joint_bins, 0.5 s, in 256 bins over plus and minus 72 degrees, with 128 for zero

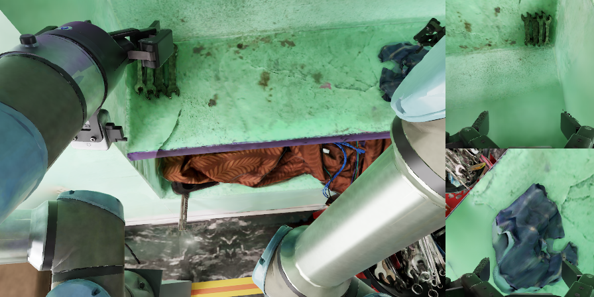R joints 54 -70 104 -138 -91 2, 587 -492 118, 19 -14 -97, 60 80 1, 88. L joints 10 -148 126 -85 -34 -70, 374 151 432, 84 -1 -54, 1 100 -1, 87. Camera 73 1 759, 38 3 -93, 4 -100 -1

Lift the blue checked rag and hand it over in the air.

129 131 124 131 127 130 255 128 128 128 128 128 128 254
